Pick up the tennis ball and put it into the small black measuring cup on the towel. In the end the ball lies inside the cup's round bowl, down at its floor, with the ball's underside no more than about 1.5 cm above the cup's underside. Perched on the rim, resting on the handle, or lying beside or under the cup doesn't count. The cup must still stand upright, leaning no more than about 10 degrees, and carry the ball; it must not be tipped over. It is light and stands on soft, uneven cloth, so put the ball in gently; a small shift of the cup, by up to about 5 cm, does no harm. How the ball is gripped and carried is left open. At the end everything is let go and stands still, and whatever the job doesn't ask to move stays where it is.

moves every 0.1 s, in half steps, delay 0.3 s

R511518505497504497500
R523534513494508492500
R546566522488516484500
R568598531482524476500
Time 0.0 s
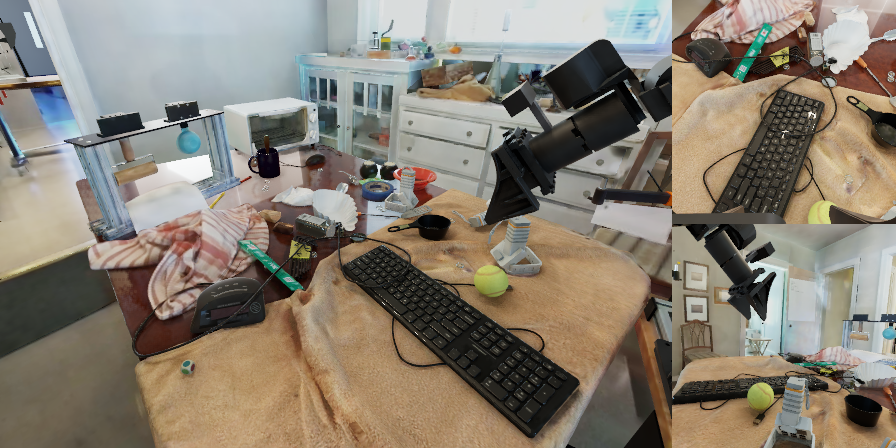C531 R560570372438569538552499586074

R576620531478526470500
R574622526477524472500
R553606518482518478500
R534598512484512483500
R515572506489506488500
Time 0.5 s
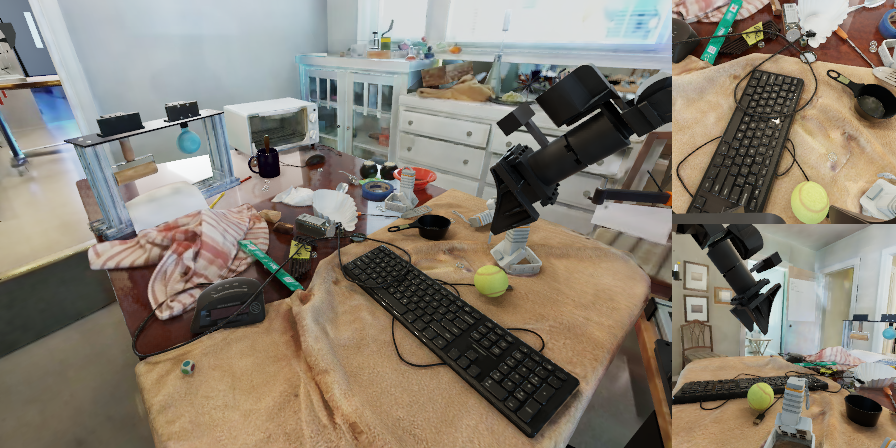C531 R569580377449576541561499579074

R507550504492504491500
R506534502493502494500
R506532500493502494500
R509534498492502491500
R509534497492502491500
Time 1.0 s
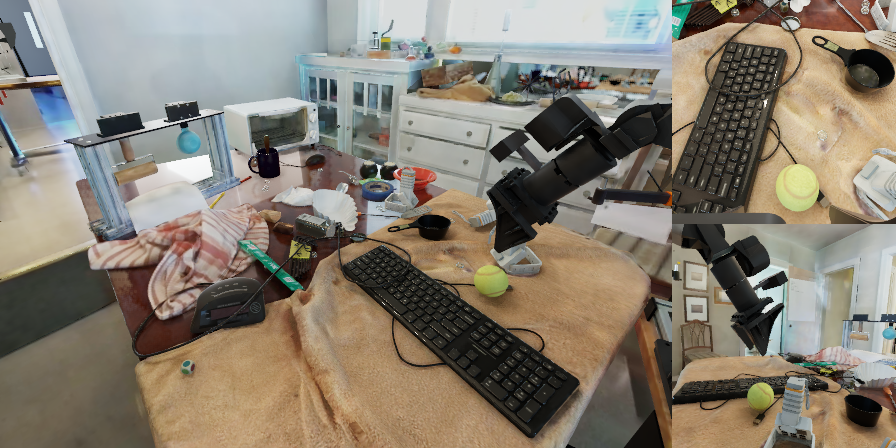C531 R574590379456580540566499575074

R511532497492502491500
R510522495495502494500
R505510497
hold
hold
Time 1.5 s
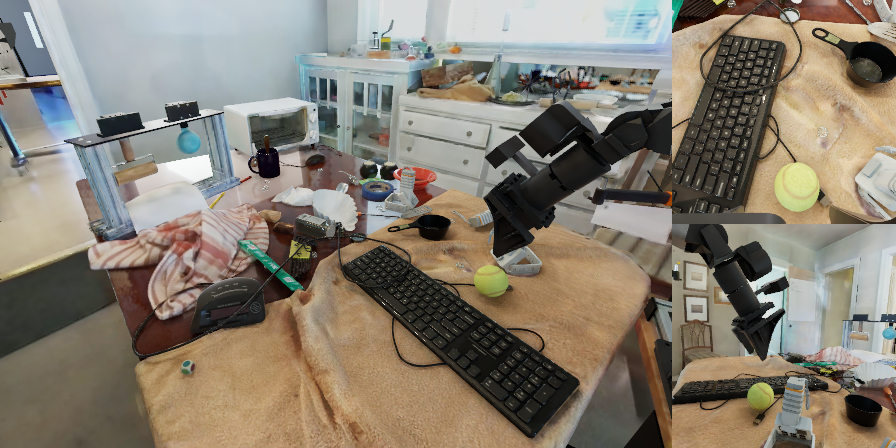C531 R574593380458582538566499575074

hold
R507510506
R514524515
R518538518
R513542519
R496548513503492503500
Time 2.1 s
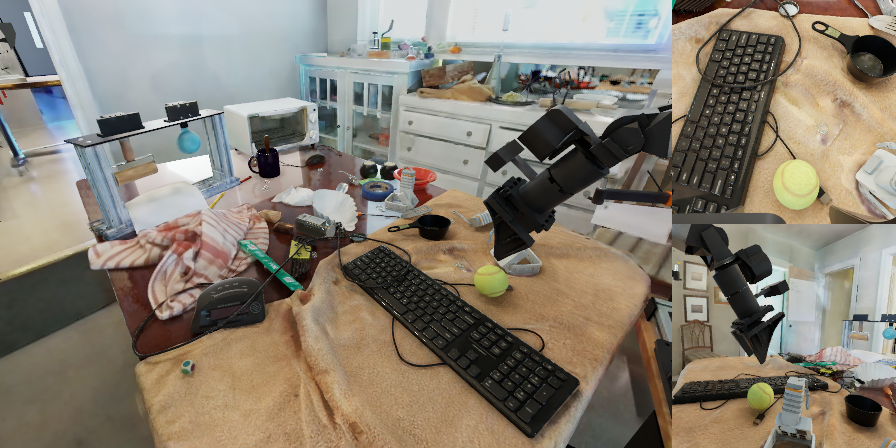C531 R575595380459583538567499574074

R484552512503490505500
R476560512503490505500
R473564513503492505500
R473558513505492506500
R473550515507492506500
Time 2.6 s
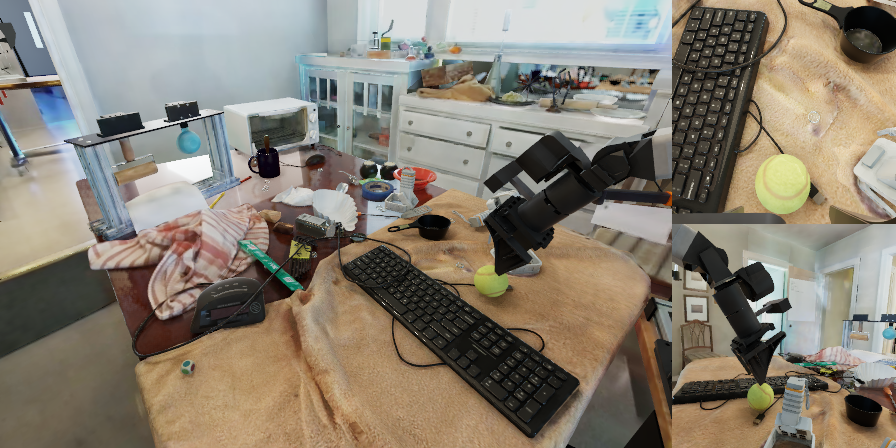C531 R579606381462584538569499572074

R473534515506492508500
R475522513506494508500
R478508510506494508500
R482500505505492506500
R487498502503492503500
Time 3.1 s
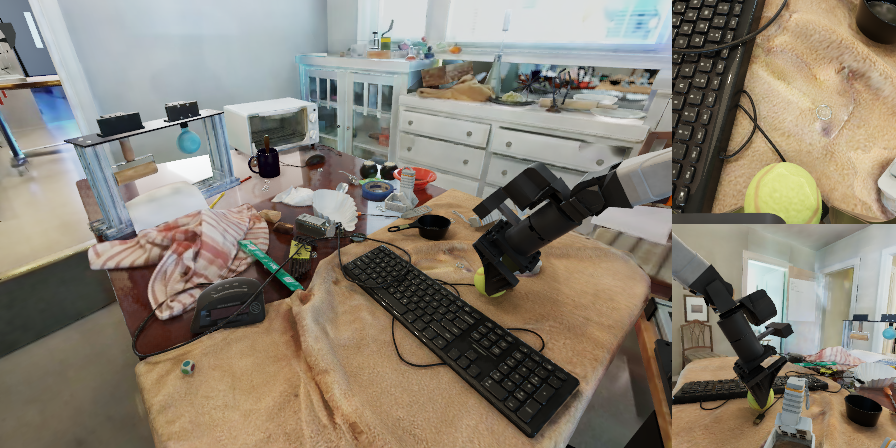C531 R577618383462585537569499572074

R489498501501494502500
R492500500499494502500
R492500498499494502500
R492500498500494500500
R494500498500494500500
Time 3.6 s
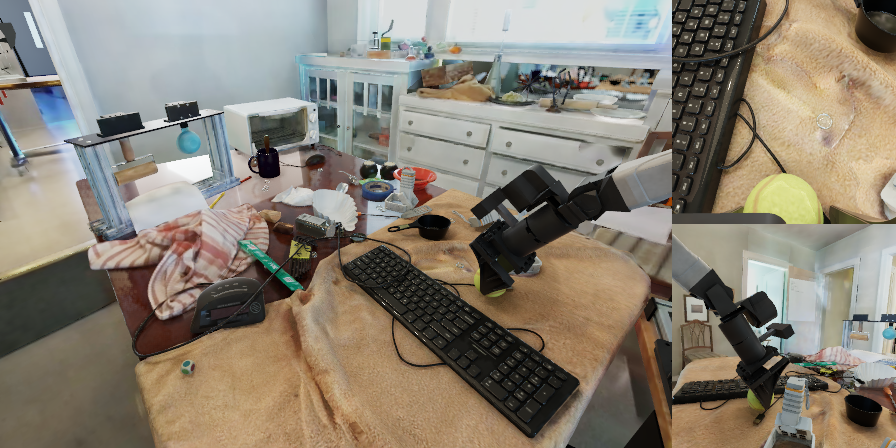C531 R576619384460583539569499572074

R496498499
R496498499
R496496501
R498496501
R498496501
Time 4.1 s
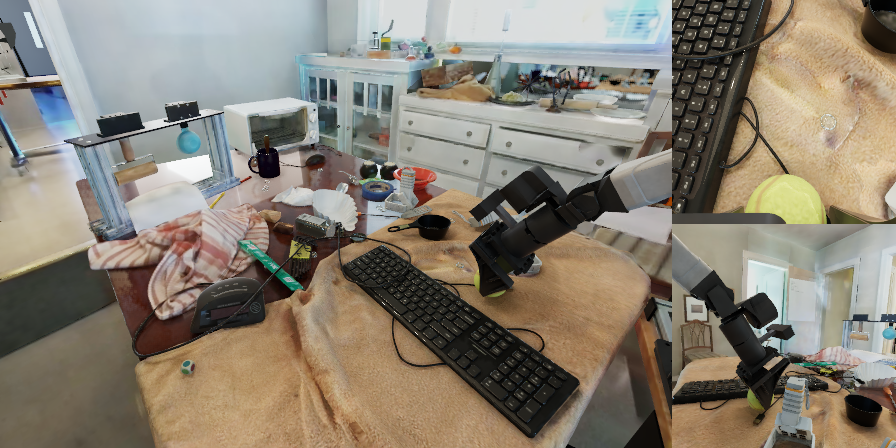C531 R576619384460583538568499574074

R498496501
R498496501
R498496501
R498496501
R498496501
R498496501
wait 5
R502500501500500500467
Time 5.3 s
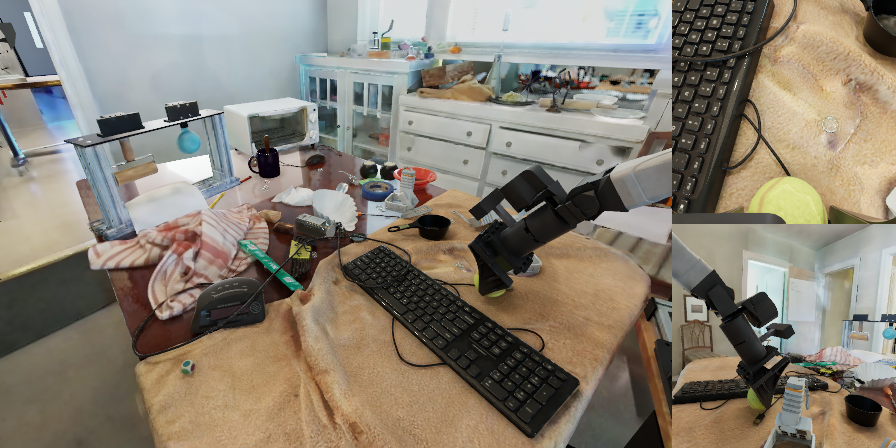C531 R575619384459583538567499574074

R502500501500500500467
R502500499500500500480
R504502501500502500482
R504502501500502500482
R504502501500502500482
R502498501
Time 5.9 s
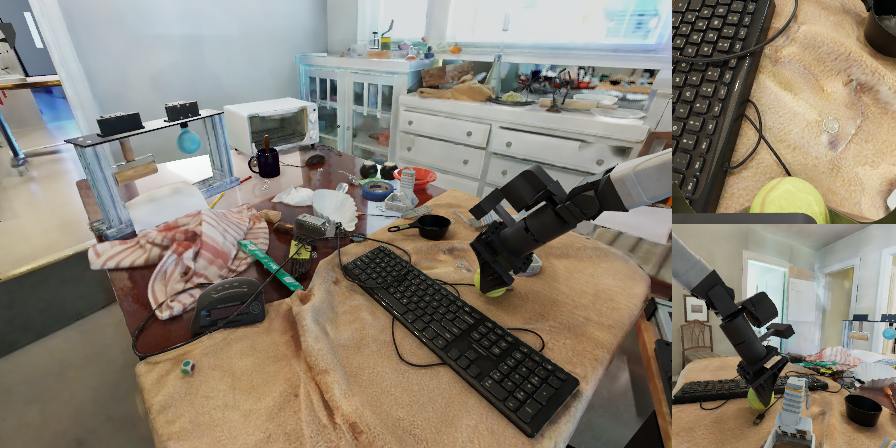C531 R575619384459583538567500574060

hold
R500482500
R498468501
R492438506
R487416509
R480394517
R477386520501504498490
R473392534497510497490
R468410543493514494490
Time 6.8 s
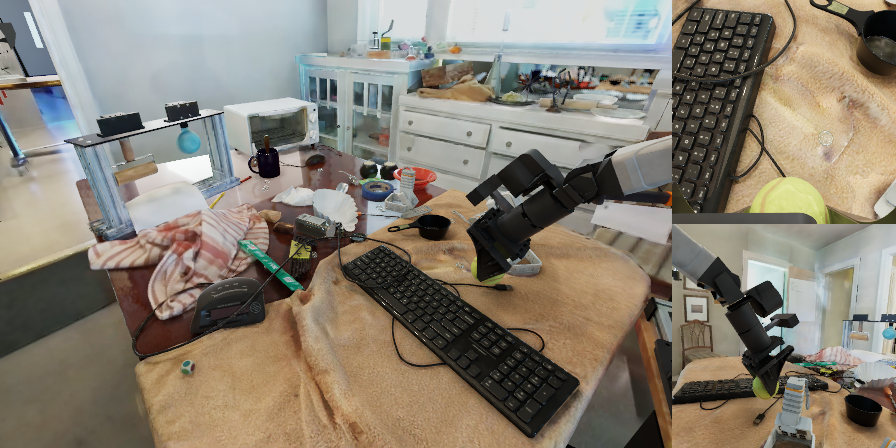C531 R572610387458582538567500574060

R470446560487520488490
R475470572486522485490
R482494589488524486490
R489508601489526488490
R504528612491528489490
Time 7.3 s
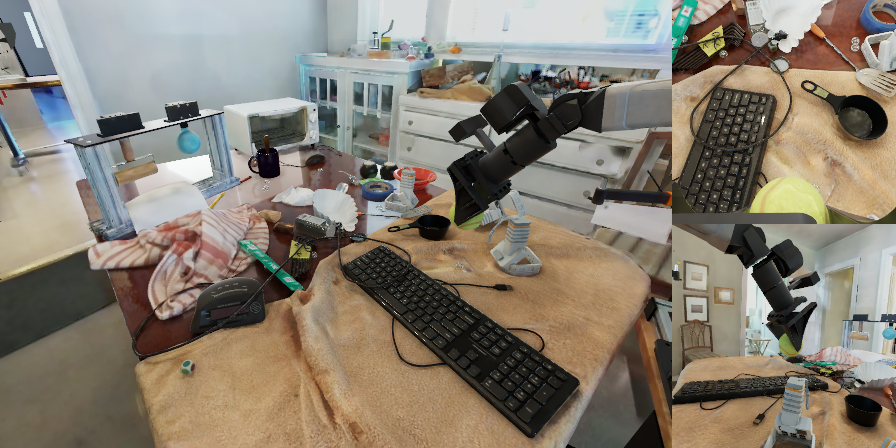C531 R559587399455578542569500573060

R511542618493526489490
R523556611492524491490
R531564607494524492490
R540564591494520492490
R541560579495518494490
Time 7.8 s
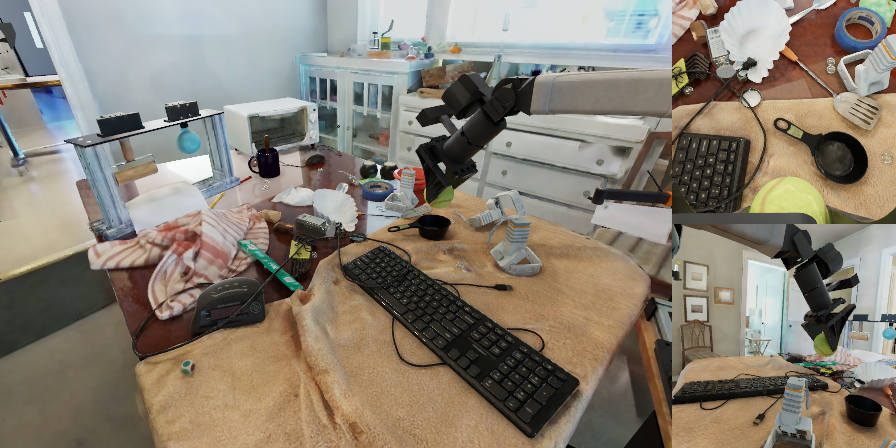C531 R553588422461581545576501565060

R534546560499514496490
R528534548501510498490
R514518536504506499490
R504506528506504502490
R499500523506502502490
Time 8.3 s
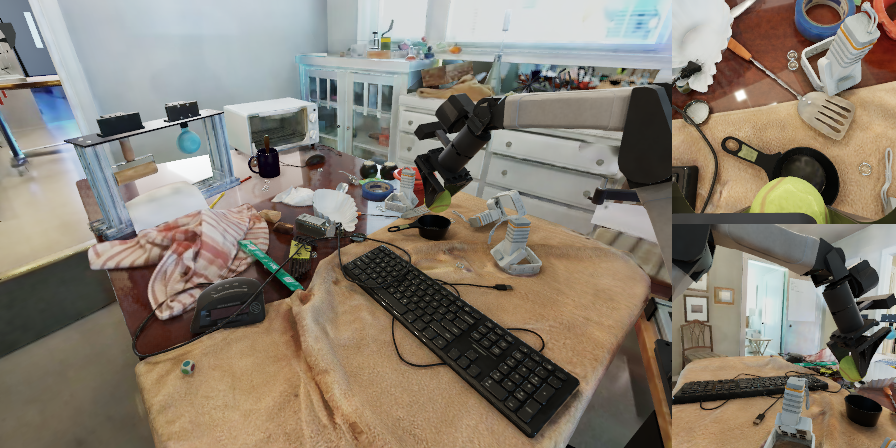C531 R559599437469584544583501556060

R500500521506502502490
R500500521506502502490
R503504520
R503504518
R502502513
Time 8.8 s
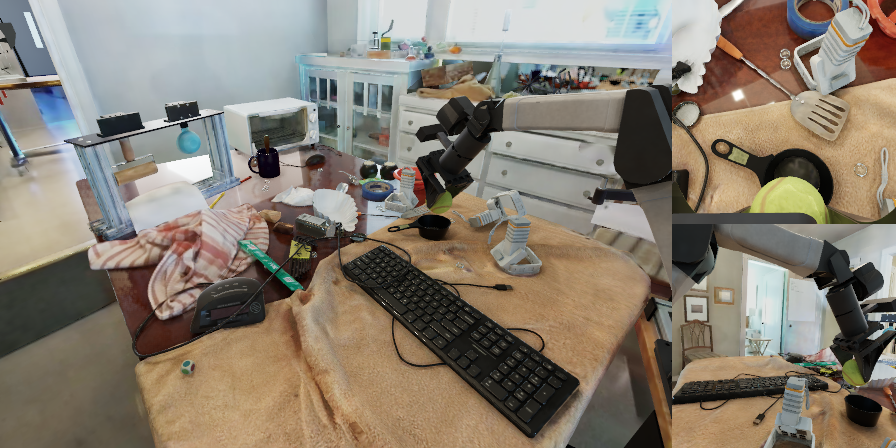C531 R560600438470584545584501555060

R502500507
R501498504
hold
hold
hold
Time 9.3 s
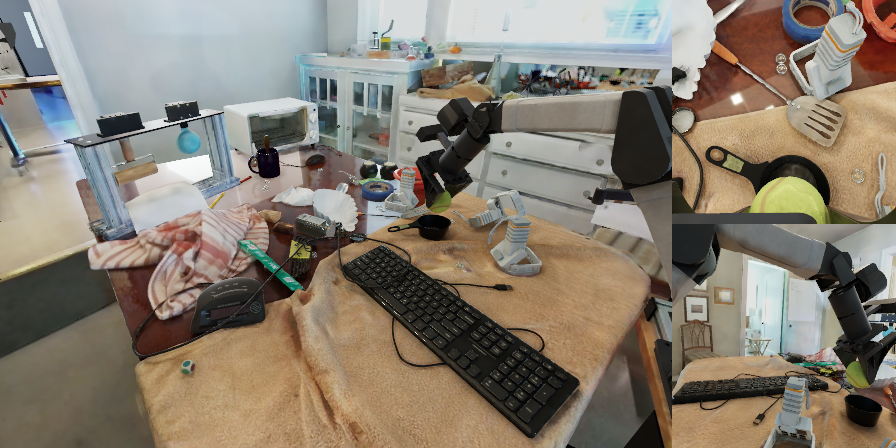C531 R560601441470583546584501554060

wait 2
R502512509
R501522517
R503538520
R504548516
R504548507
R502552499
R504554493
R504552493
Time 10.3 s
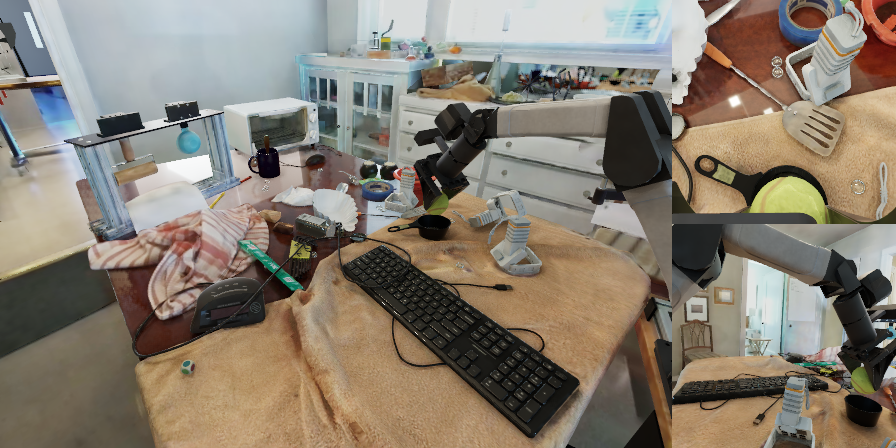C531 R560605444470582548584500554060

R504546493
R502544492
R505540491
R505536491
R505530489
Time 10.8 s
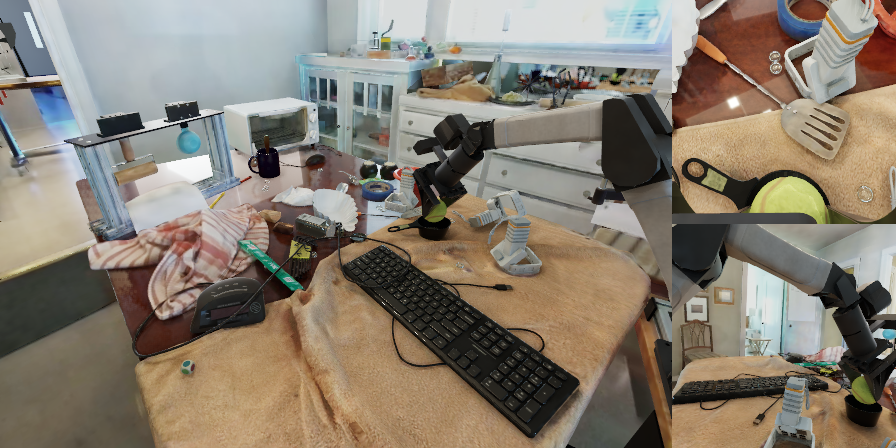C531 R560611445469582548584500554060

R505528489495500496490
R506526487495500496490
R506526485493500496490
R508526486493500496490
R506524487495500496490
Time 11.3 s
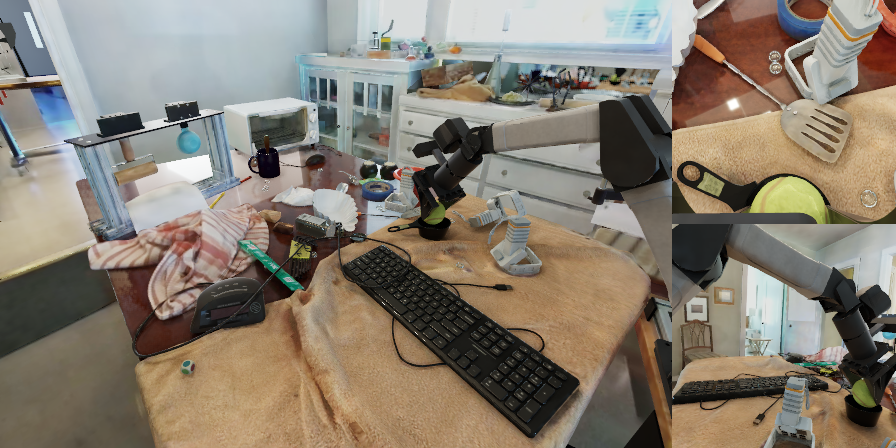C531 R560612445469581549584500554060

R505518489
R504508495
hold
R497494503
R497494503
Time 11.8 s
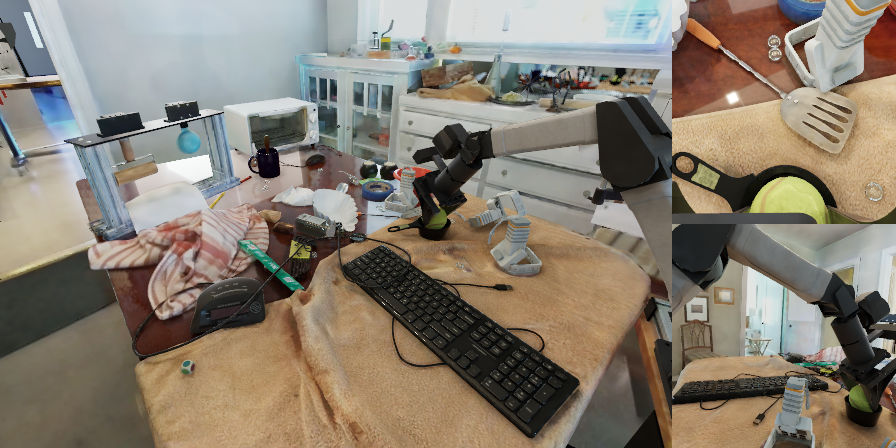C531 R561616443470583547584500554060

R498494501
R498494501
R498496501
R498496501
R499496502
R499496502
R500496500
R498496499
R500496500
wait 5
R500498500500500500514
R500498500500500500509
R500498500500500500508
hold
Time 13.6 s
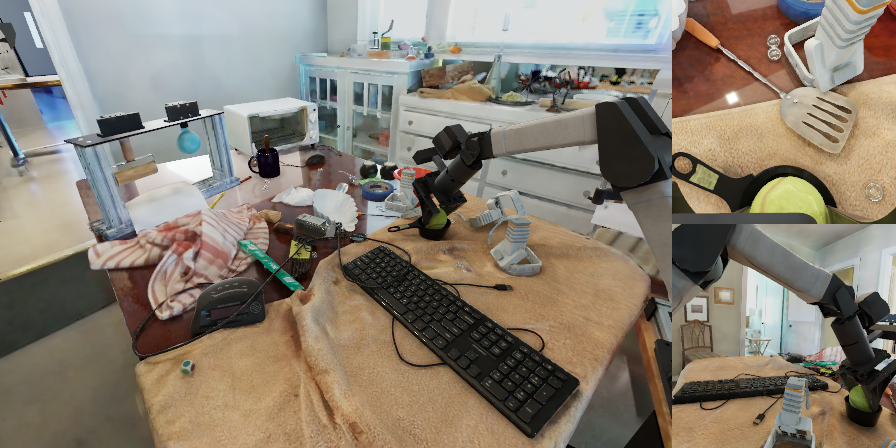C531 R561616444470583547584500554060

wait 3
R498494499
R498490499
R500478500
R500466500
R501438496
R505420491
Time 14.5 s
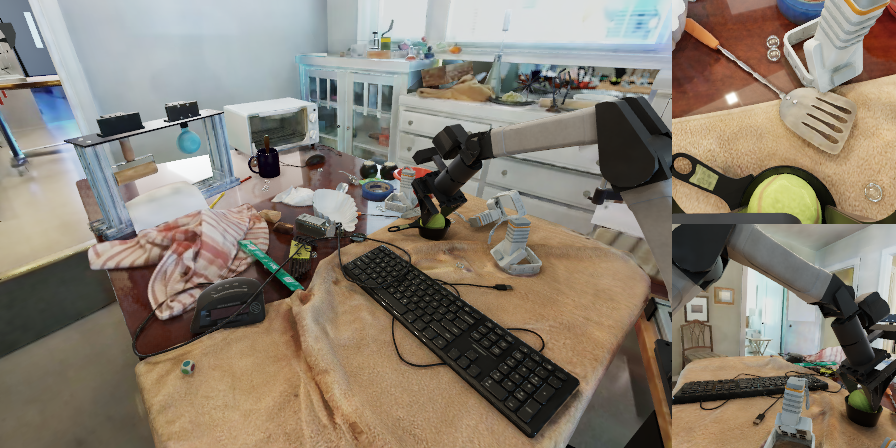C531 R561616444470583547584499554067

R514408475
R524406461492500498500
R532424447491500495507
R534432443491500495507
R526448455494500498500
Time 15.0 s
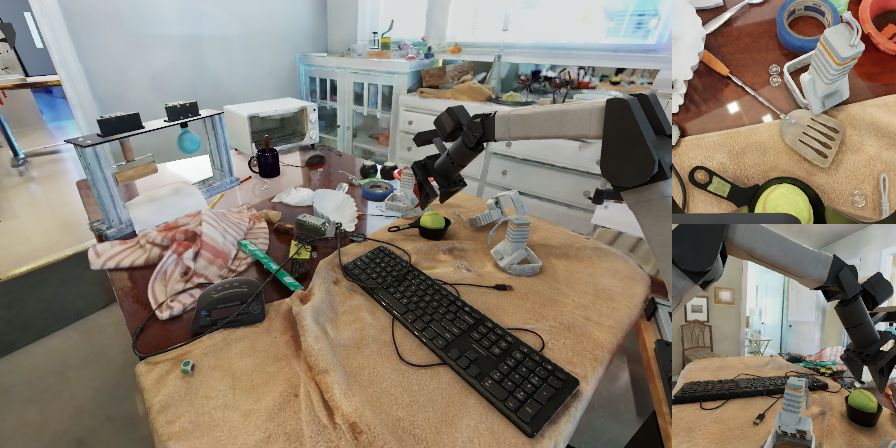C531 R559604446469581550584499554067

R518468466494500498500
R514488473492500498500
R514500475491500495500
R514502475491500495500
R513500477493500496500
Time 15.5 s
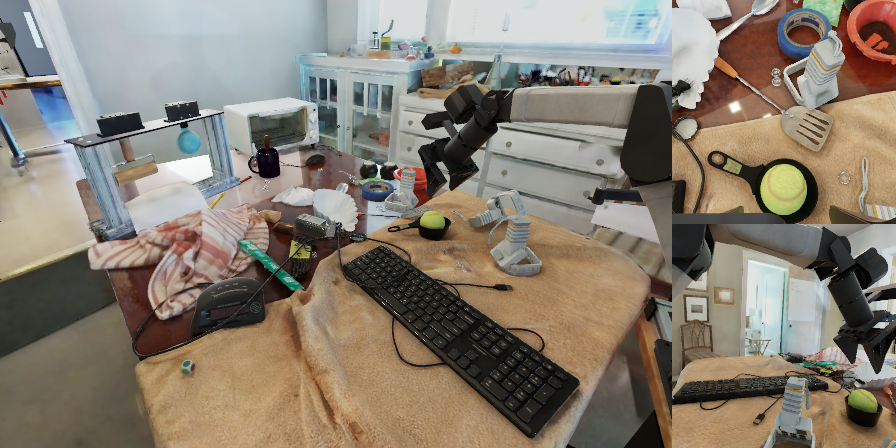C531 R562594442469581550584499554074

R510500480494500498500
R506496485
R502494492
R501492498
R498496499
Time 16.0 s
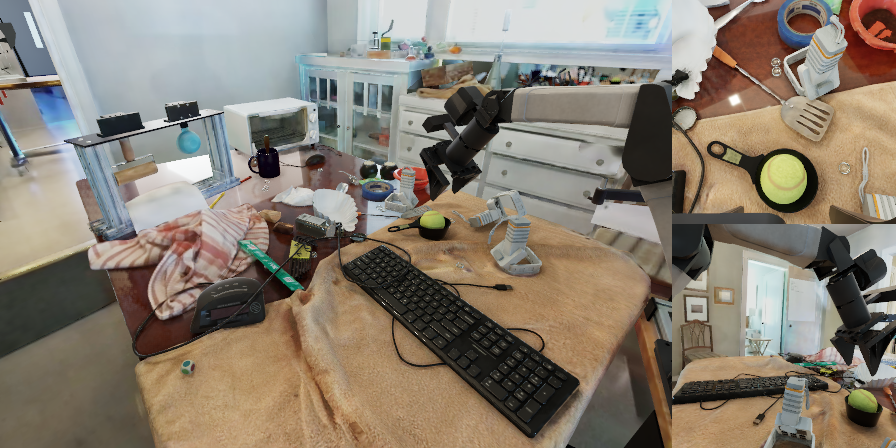C531 R563595439471583547584499554074

hold
hold
hold
hold
hold
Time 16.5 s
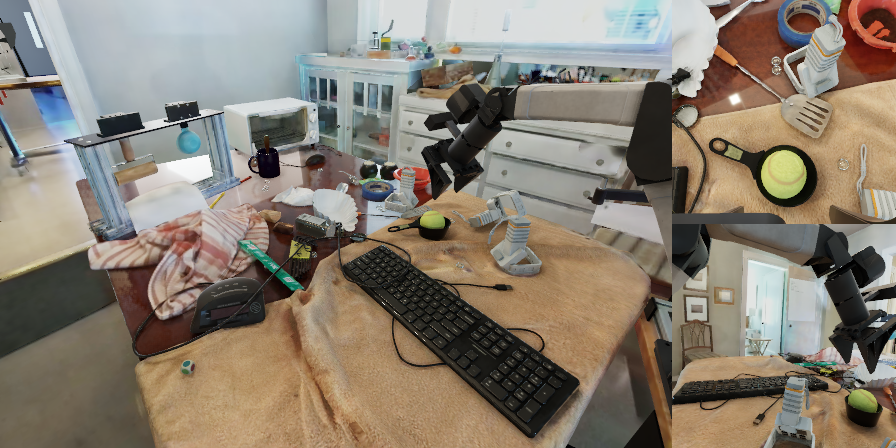C531 R564594438470583547584499554074

hold
hold
hold
hold
hold
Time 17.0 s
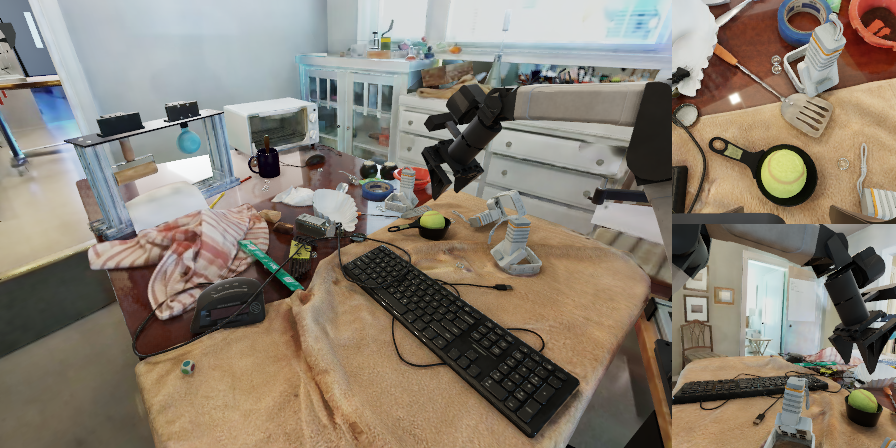C531 R564594438471583547584499554074

hold
hold
hold
hold
hold
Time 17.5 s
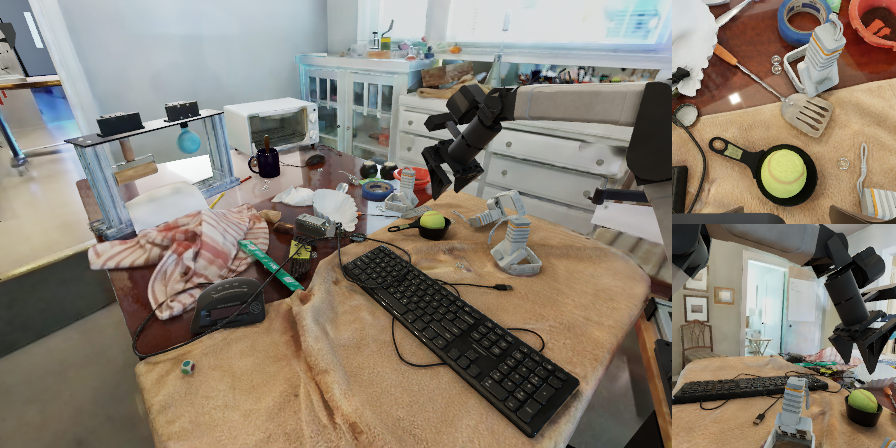C531 R564594438471583547584499554074

done
